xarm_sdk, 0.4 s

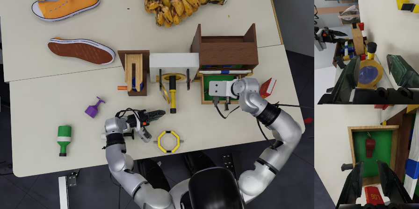R 328 -169 140, 21 18 -96, 96 -24 16, 25. L 302 63 69, 6 -97 -25, 7 25 -96, 48. Camera 140 118 1106, 19 -4 -98, -21 -98 0
right.set_servo_cartesian([327.8, -169.0, 139.7, 170.5, -13.0, 78.1])
right.set_gripper_position(255)
left.set_servo_cartesian([302.3, 63.2, 69.2, -104.5, 4.7, -177.4])
left.set_gripper_position(502)

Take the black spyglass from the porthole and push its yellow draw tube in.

right.set_servo_cartesian([327.8, -169.0, 139.5, 170.5, -13.0, 78.1])
right.set_gripper_position(253)
left.set_servo_cartesian([305.9, 36.9, 63.8, -104.6, 4.2, -177.5])
left.set_gripper_position(509)
